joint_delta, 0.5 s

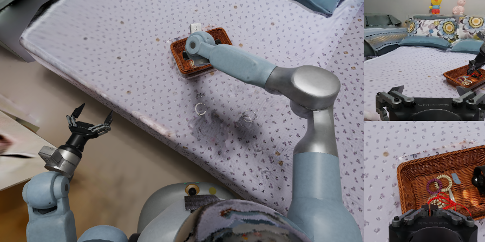R joints 29 76 -72 62 136 -31 51, 719 -25 103, 48 4 -87, 8 -100 0, 5. L joints 94 -61 -71 -135 -42 34 23, 419 318 264, 92 -29 -26, -29 -96 3, 104. Camera 123 46 926, 33 -2 -94, -5 -100 0

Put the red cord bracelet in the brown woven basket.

R466573473331418468369495
